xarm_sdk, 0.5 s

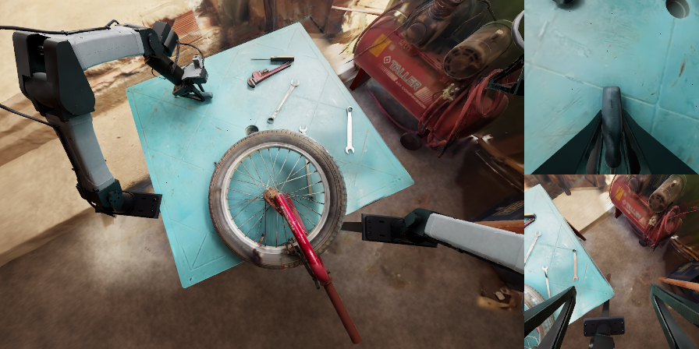R 273 -479 314, 47 -1 -88, -2 -100 1, 98. L 414 249 18, -8 -53 -84, -99 -3 11, 25. Camera -11 -45 632, 23 7 -97, 10 -99 -5
right.set_servo_cartesian([273.0, -478.7, 313.6, 179.6, -28.2, -0.8])
right.set_gripper_position(850)
left.set_servo_cartesian([413.5, 249.5, 17.6, 172.3, -31.6, -83.9])
left.set_gripper_position(216)

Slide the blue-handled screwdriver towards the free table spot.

right.set_servo_cartesian([273.0, -478.7, 313.8, 179.6, -28.2, -0.8])
left.set_servo_cartesian([425.0, 239.2, 25.7, 178.2, -35.1, -89.1])
left.set_gripper_position(0)
